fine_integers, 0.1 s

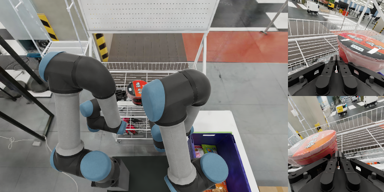R 394 20 1016, 92 17 -37, 5 -95 -30, 1. L 444 157 1008, 65 -66 -37, -60 -75 28, 1. Camera -112 37 1817, 54 2 -84, 1 -100 -1
39413,2018,101588,-23806,1780,-15730,118,44440,15712,100790,21424,-5370,12713,131

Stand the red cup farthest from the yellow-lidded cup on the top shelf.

40785,907,101604,-23720,1765,-15758,0,45988,14046,100880,21249,-5562,12760,62
